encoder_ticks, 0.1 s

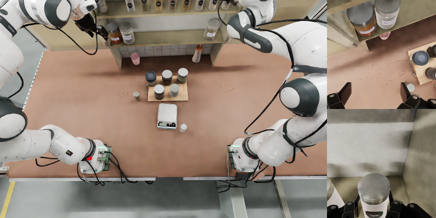R joints 46 10 -35 -98 -18 160 28, 772 -343 537, 83 1 -55, 1 -100 0, 43. L joints -32 -10 15 -106 2 111 2, 557 375 475, 24 -9 -97, -34 -94 0, 84. Camera -92 24 1048, 36 1 -93, -1 -100 -1
2573,2161,1650,931,1849,3870,2367,43,1680,1939,2218,847,2075,3306,2070,84

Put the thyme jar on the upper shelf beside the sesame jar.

2572,2157,1652,931,1847,3866,2367,24,1680,1939,2218,847,2075,3306,2070,85
